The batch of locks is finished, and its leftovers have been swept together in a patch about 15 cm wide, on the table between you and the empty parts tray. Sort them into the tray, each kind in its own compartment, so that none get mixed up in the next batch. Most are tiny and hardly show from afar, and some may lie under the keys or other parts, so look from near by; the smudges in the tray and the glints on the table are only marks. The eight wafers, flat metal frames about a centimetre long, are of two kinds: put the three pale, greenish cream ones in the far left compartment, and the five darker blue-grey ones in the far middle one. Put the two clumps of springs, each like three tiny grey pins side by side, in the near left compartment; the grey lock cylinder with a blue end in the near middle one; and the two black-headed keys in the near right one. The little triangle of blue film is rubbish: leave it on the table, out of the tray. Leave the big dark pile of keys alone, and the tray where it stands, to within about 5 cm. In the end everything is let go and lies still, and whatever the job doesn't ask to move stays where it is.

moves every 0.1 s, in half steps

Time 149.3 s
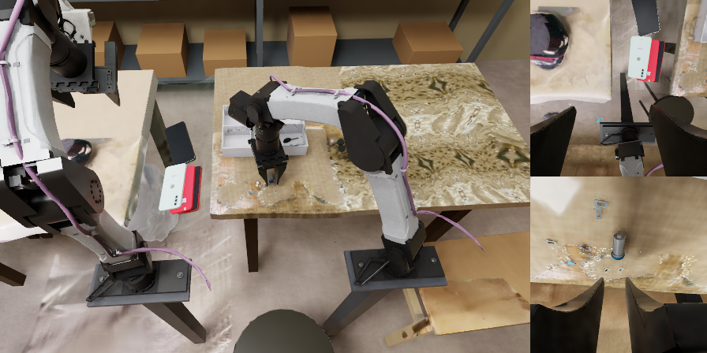C556 R508687367503600497597498524024 L417621373495588546600501509087

R490468551505516506500
R493476561505518506500
R499484551502516504500
R497496537503510503500
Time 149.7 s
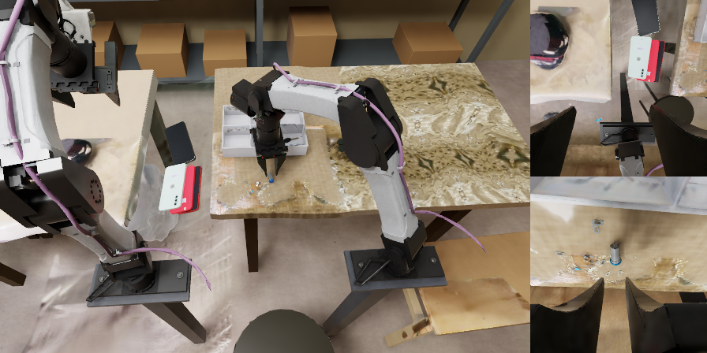C556 R508685374502600497599498516024 L417621373495588546600501509087

R494502525504506505500
R495504518504504505500
R496508515504502505500
R500512513
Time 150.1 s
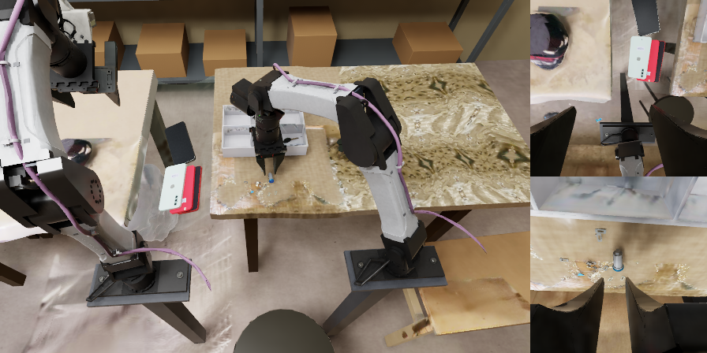C556 R507686375501600499599499515024 L417621373495588546600501509087

R504516509
R505514506
R505510506
R505504506
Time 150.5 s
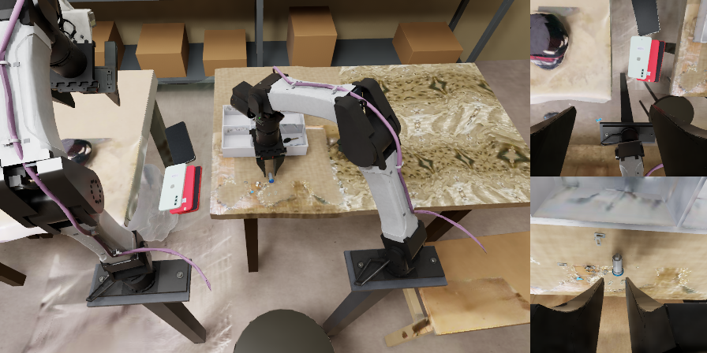C556 R507688375501600499599499515024 L417621373495588546600501509087

R504502509
R504502509
R504502509
R503502507
R504502505
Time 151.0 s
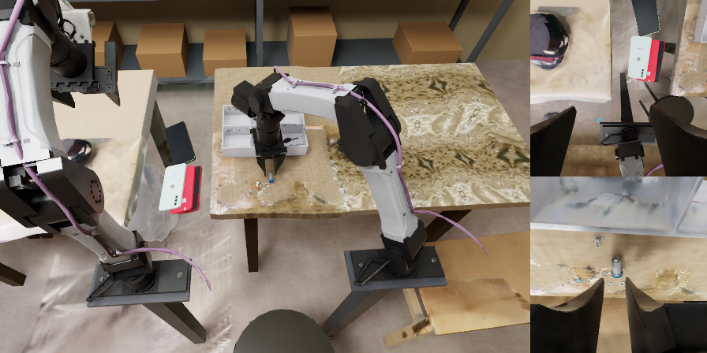C556 R507688376501600499599500514024 L417621373495588546600501509087

hold
hold
hold
hold
R501508502
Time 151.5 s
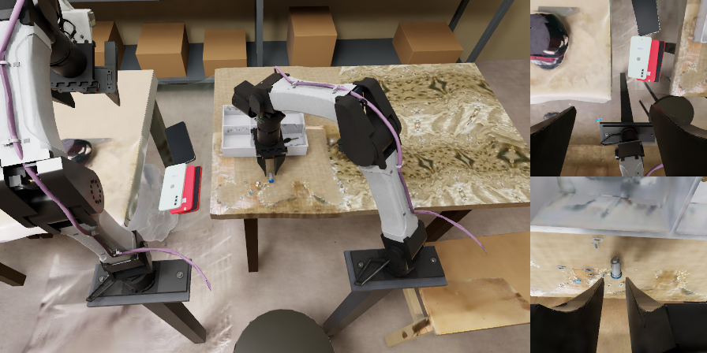C556 R507688376500600499599500514024 L417621373495588546600501509087

R502514504
R503518503
R503516503
R503516501
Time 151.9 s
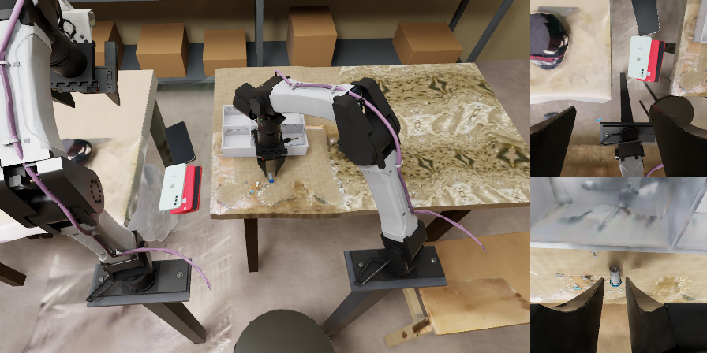C556 R508691377500600499599500513024 L417621373495588546600501509087

R502516499
R502516499
R502510499
R502504499
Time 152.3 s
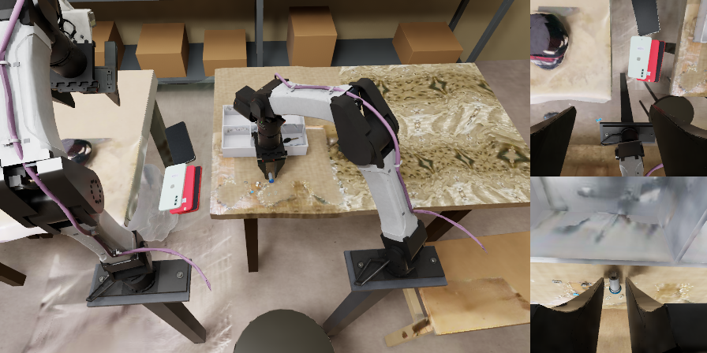C556 R508693377500600499599500513024 L417621373495588546600501509087

hold
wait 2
R502500499498498501494
R500500500498498501494
R499500498498500501488
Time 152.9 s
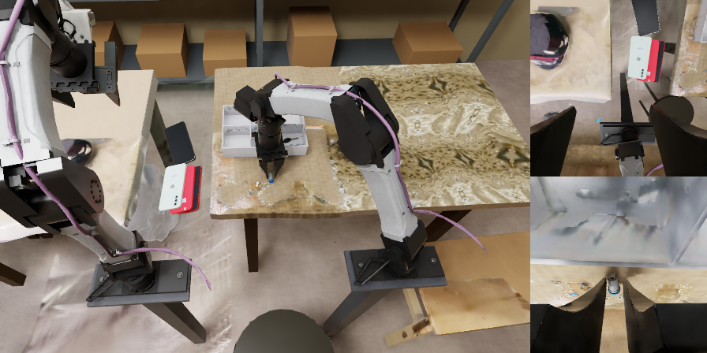C556 R508693377501600499599500514017 L417621373495588546600501509087

R499500498498500501489
R498500496498500501491
R498500496498500501493
R498500496498500501495
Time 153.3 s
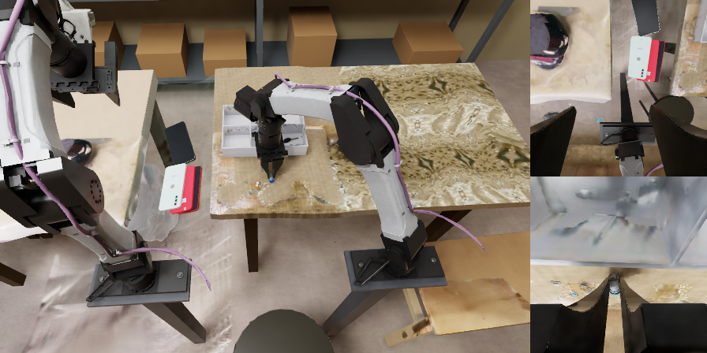C556 R508693377501600499599500514012 L417621373495588546600501509087

R499500498498500501495
R499500498500500500504
hold
hold
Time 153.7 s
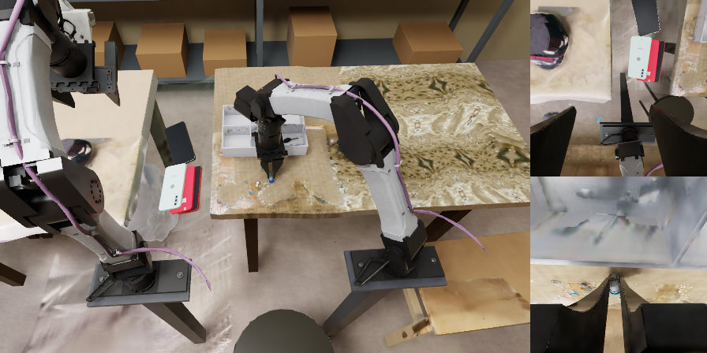C556 R508693377500600499599500514012 L417621373495588546600501509087

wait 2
R490460507509500509500
R481422515517500518500
R482380519521504521500
R485340520523508522500
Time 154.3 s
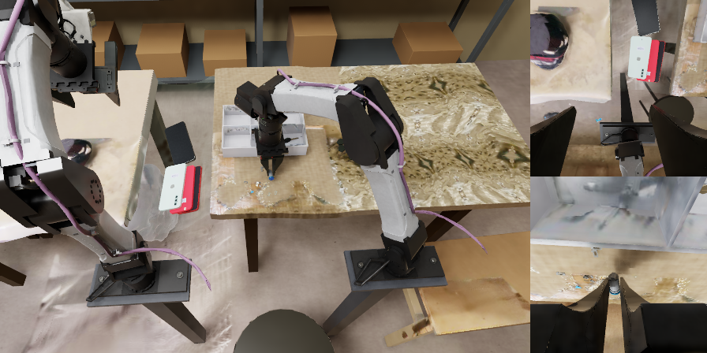C556 R508687377498600501599502514012 L417621373495588546600501509087

R481358549523510522500
R472394583524512524500
R480430600522512519500
R491458570514508511500
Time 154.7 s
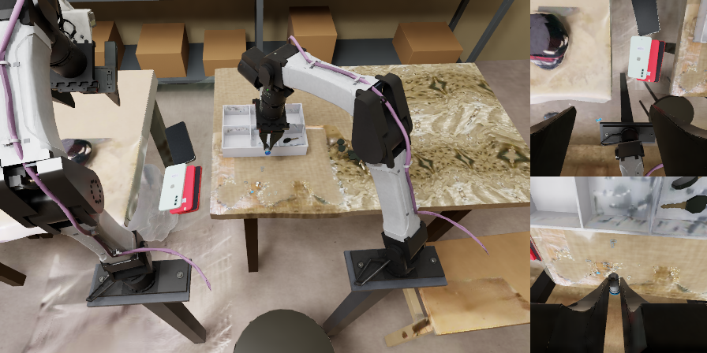C556 R505672388489599511599511508012 L417621373495588546600501509087

R491484566510506507500
R487490572507504506500
R484486593510506508500
R490484573510504508500
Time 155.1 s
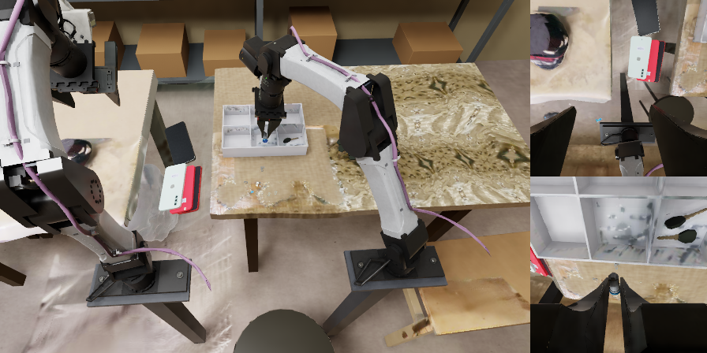C556 R504673399488598514599512505012 L417621373495588546600501509087

R492506559510502507500
R489522549507500506500
R489534552507498506500
R492524539506500504500
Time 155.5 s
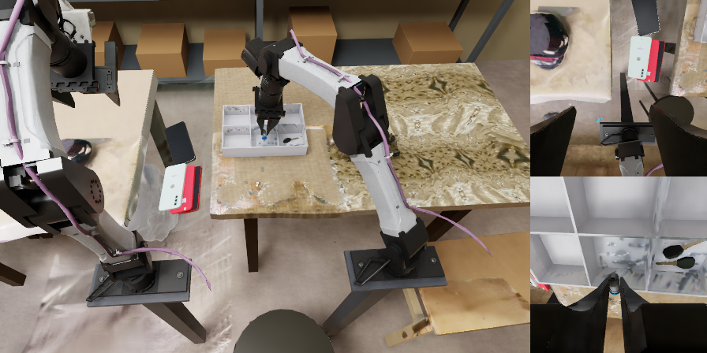C556 R503680405487598514599512504012 L417621373495588546600501509087

R490516522507498506500
R486508513508498507500
R489514501504496505500
R494510492
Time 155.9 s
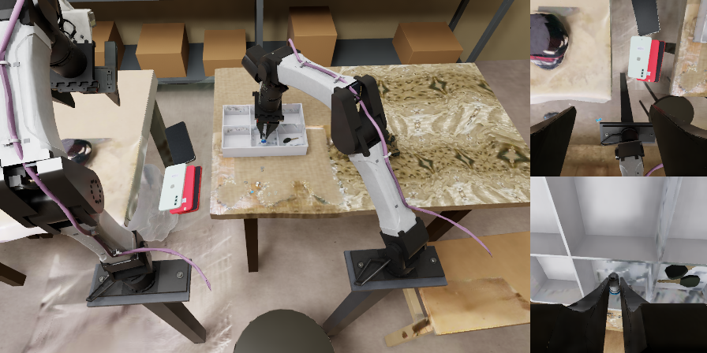C556 R503685407486598515599513504012 L417621373495588546600501509087

R491502495505496502500
R489496494505496502500
R488490497506496504500
R488492497507498506500
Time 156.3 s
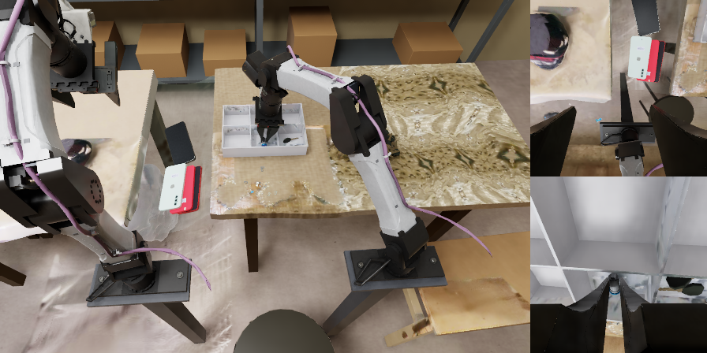C556 R503690407487598515599513504012 L417621373495588546600501509087

R487492495506496504500
R487484495506496504500
R487480495506496504514
R487480495506496504511
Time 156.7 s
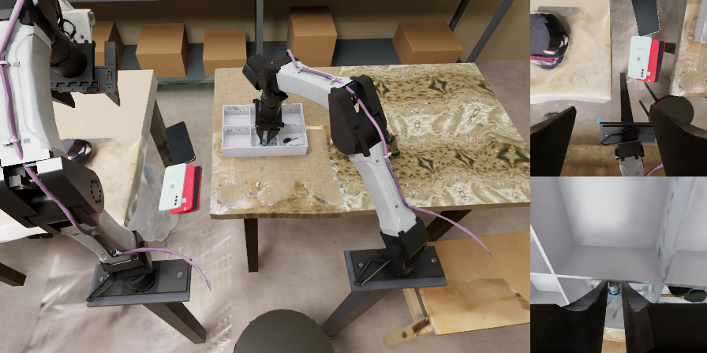C556 R503692406487598514599513505019 L417621373495588546600501509087

R487476495504496505507
R487472500507498506500
R487472500507498506500
R487472500507498506500
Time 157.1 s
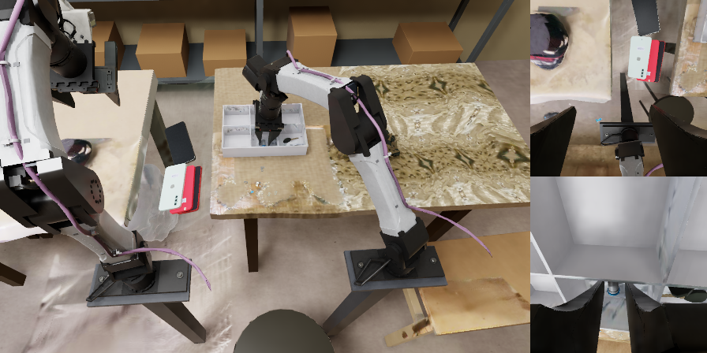C556 R503692406487598515599513505023 L417621373495588546600501509087

R487472500506498504500
R489474501504498505500
R495476503
R498478505
